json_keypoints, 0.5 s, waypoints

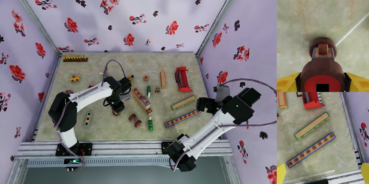R 151 -410 280, 51 -9 -85, -19 -98 0, 93. L 229 69 83, -5 6 -100, -77 -64 0, 51. Camera -121 -44 912, 48 -3 -88, -2 -100 2
{"right": {"points": [89.0, -398.7, 382.5, 161.4, -354.6, 280.5, 140.0, -465.5, 279.9]}, "left": {"points": [235.1, 62.3, 202.3, 202.0, 46.1, 82.8, 256.3, 91.8, 82.6]}}

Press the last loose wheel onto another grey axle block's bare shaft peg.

{"right": {"points": [89.1, -398.6, 382.4, 161.4, -354.4, 280.4, 140.1, -465.4, 279.9]}, "left": {"points": [235.5, 62.3, 206.8, 217.6, 60.0, 87.3, 239.8, 78.1, 87.1]}}
